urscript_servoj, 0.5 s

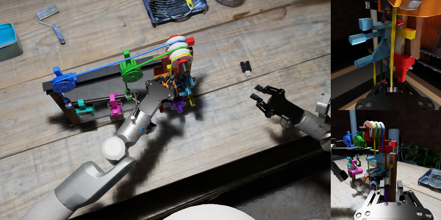R joints 84 104 -118 -106 88 -40 41, 396 -333 287, 73 66 17, 67 -74 0, 23. L joints -57 30 69 -104 117 -9 -14, 509 -111 316, 62 -79 2, 79 62 0, 5. Camera 119 34 1067, 37 -12 -92, -31 -95 0
servoj([1.4741, 1.8162, -2.0654, -1.8551, 1.5304, -0.6982, 0.7093]) # right
rq_move(169) # right
servoj([-0.9867, 0.5306, 1.2067, -1.8225, 2.0503, -0.1526, -0.2468]) # left
rq_move(238) # left

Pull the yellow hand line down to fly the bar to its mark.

rq_move(167) # right
servoj([-0.9285, 0.5318, 1.2540, -1.7736, 2.1084, -0.0760, -0.2187]) # left
rq_move(255) # left
